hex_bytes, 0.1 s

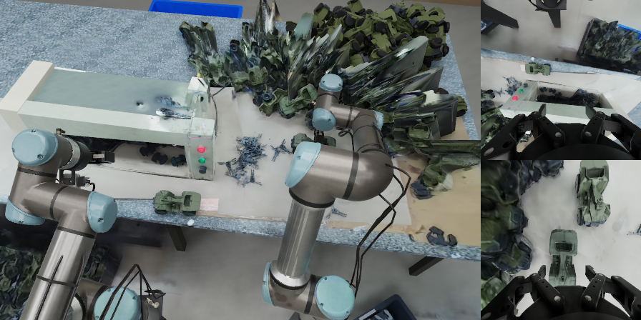R 309 1171 867, 0 100 0, -12 0 -99, 87. L -420 854 549, -2 89 46, -100 0 -4, 88. Camera 1269, 0 84 54, 100 0 0

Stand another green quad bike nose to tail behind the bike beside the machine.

8017F581D80080081D176800800800800800800000
